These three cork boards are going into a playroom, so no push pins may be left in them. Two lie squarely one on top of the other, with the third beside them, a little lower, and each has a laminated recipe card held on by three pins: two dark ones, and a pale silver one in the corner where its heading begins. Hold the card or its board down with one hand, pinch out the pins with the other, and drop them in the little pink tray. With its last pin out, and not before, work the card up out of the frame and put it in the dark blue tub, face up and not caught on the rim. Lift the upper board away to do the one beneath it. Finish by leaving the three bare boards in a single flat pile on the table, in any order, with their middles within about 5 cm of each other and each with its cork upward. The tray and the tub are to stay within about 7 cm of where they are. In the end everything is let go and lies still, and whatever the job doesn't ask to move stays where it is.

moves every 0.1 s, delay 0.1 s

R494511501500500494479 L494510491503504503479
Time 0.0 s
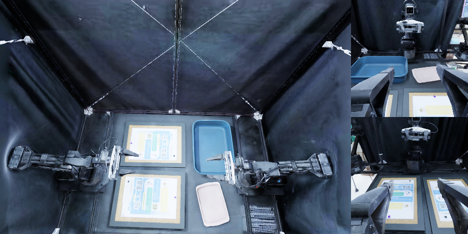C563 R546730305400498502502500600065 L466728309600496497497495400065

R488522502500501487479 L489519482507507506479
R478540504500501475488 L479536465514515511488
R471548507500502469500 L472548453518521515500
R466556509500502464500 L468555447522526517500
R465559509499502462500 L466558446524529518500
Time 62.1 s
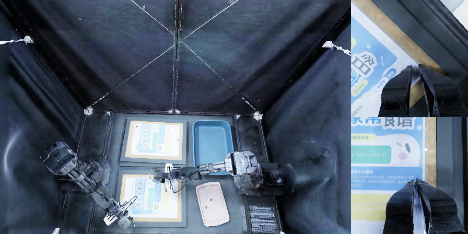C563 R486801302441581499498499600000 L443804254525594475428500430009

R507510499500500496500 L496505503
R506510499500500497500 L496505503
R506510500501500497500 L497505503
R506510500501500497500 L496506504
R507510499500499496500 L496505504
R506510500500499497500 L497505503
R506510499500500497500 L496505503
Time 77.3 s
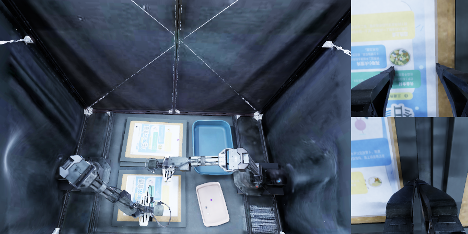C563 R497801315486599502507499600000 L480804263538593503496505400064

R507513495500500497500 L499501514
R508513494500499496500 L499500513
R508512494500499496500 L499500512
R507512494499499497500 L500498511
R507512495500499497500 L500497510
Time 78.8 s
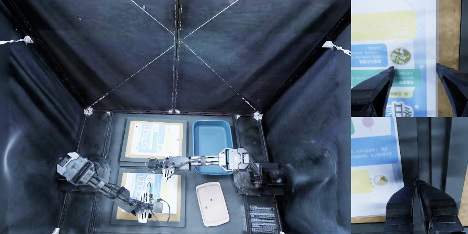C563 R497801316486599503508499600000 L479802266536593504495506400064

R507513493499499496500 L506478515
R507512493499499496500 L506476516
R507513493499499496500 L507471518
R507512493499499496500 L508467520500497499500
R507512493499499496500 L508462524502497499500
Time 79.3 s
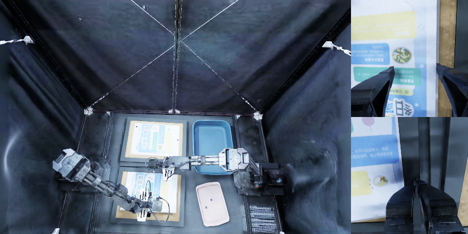C563 R497801316486599503508499600000 L478794268535593503494506400064

R507512494499499497500 L508461527505496499500
R507512495499499497500 L508460529512496498500
R507513496499499496500 L508461529519497498500
R506512495499498497500 L508462527527497498500
R506512495499498497500 L507462526532498497500
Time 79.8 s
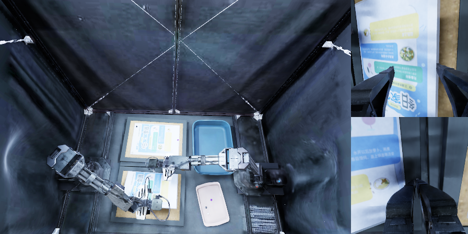C563 R497801316486599502509499600000 L478780273536592517495520402065

R507513497500499496500 L506467525538498498500
R507512497500499496500 L505469525541497498500
R506512498500499497500 L505472525541497498500
R506512498500499497500 L505475526541496498500
R506512499499499497500 L504480526537495498500
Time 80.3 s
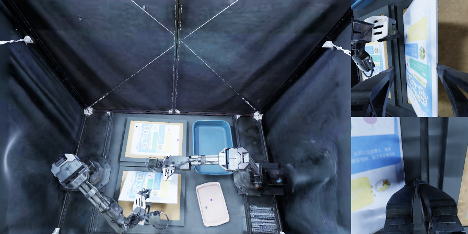C563 R497801317486599503508499600000 L479768277541569560494567426065

R507512498499499496500 L503484526533494499500
R505512496499499497500 L503492527523494499500
R505512494499499497500 L502499528515494500500
R502500497499499497500 L503505530506494501500
R499488500499498497500 L502505527500495500500
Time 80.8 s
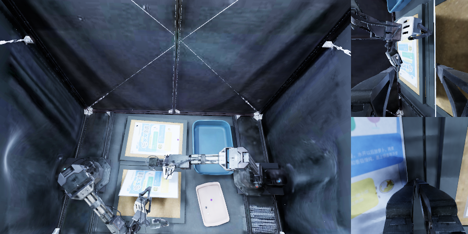C563 R498801318486599502509499600000 L479765284539543581497589455064

R505477495500498499526 L501504513496499498460
R509466491501497504526 L500502506494499498460
R524457476501494507519 L500500502491499497460
R539457463501492506500 L500500500489499497468
R550466454500489504500 L500500499488499497480
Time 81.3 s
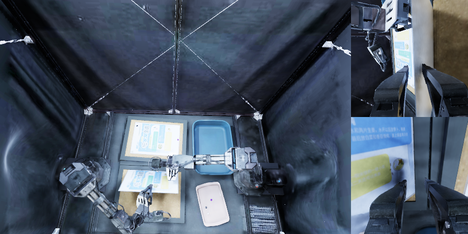C563 R505792313487599502504499600025 L480770288537548580496587450014

R556476450500487502500 L500500498488499498493
R558484449500485501500 L500500499488498498500
R560487448500484502500 L500500499488498498500
R559487449499483504500 L500500499487498498500
R559488451499482505500 L500500497487498498500
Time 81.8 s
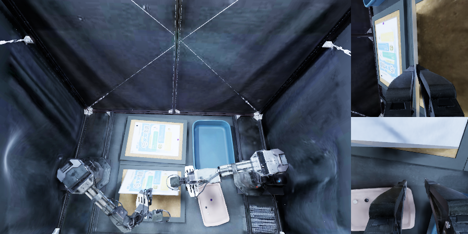C563 R529783291484599498483499599026 L480774285538561570496577436001

R559489451498480505500 L500497499491498498499
R559490452498479506500 L501493501495498498500
R558490452497477506500 L501488499497498498500
R557491453496476507500 L501483497497498498500
R546494462497480505500 L501475494498499498500
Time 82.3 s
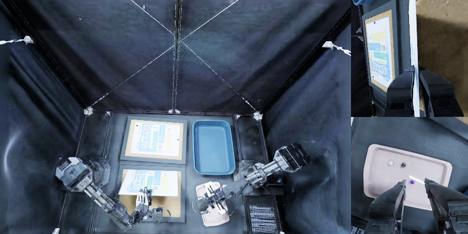C563 R554777270477597488452499588026 L480775284537566565496571430001

R536496471497484504500 L502467491498499498500
R519499485499491502500 L502472492498499497500
R508502495500497500500 L501481494498500497500
R501503499 L501487496498501497500
R499504500 L502488496498501497500
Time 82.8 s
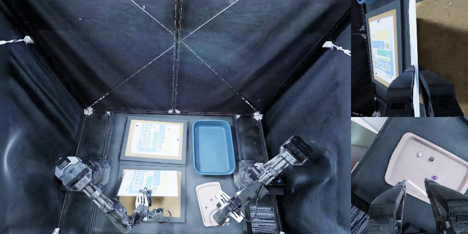C563 R566774260475595481437499578026 L480769283535566566497571430001

R499503501 L502488496498500497500
R500504501 L501489496498500497500
R500503500 L501490497498500497500
R500503500 L501494498
R499502500 L501497499
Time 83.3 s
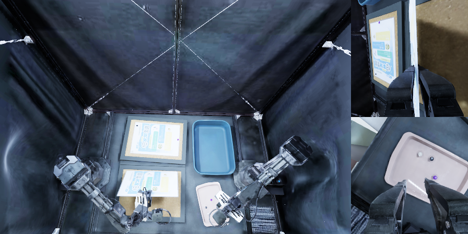C563 R566775260475595481438499578026 L480767282537567565498570429001

hold
hold
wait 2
L503487502494503502500
L505474504489505505500
L510454508481511507500
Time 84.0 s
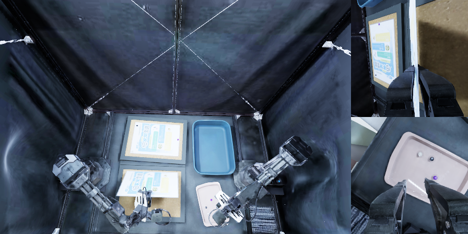C563 R566775260475595481438499578026 L480764281538569561495568427001

L514442513476515507500
L523440522476519506500
L531444529478522505500
L543463538483523504500
L550478545486521503500
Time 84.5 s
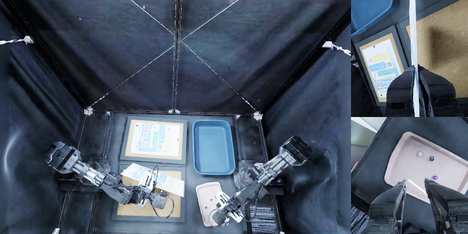C563 R566775260475595481438499578026 L489739289542587526464542417001

L556491548489521500500
L558503548492521499500
L559506548494522496500
L560506548495523493500
L560506549497524489500
